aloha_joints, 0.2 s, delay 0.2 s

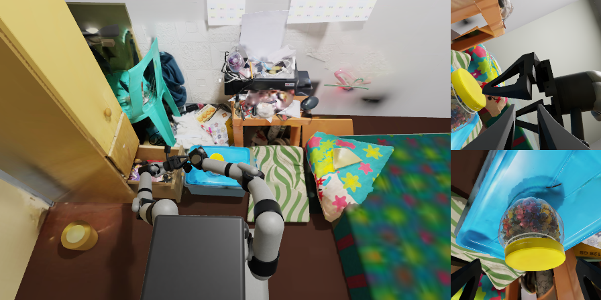R joints -56 -8 -75 -65 -47 36 -86, 497 87 162, 20 -29 -94, 83 56 0, 89. L joints -19 28 -3 -57 47 48 -94, 506 191 195, 29 -92 27, -44 12 89, 21. Camera -166 -32 1327, 54 1 -84, 3 -100 0
[-0.335, 0.483, -0.048, -0.989, 0.820, 0.844, -1.634, 0.23, -0.970, -0.146, -1.316, -1.130, -0.828, 0.622, -1.502, 0.99]

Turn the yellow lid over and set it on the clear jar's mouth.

[-0.335, 0.483, -0.048, -0.989, 0.820, 0.844, -1.634, 0.24, -0.996, -0.140, -1.348, -1.137, -0.792, 0.653, -1.497, 1.00]
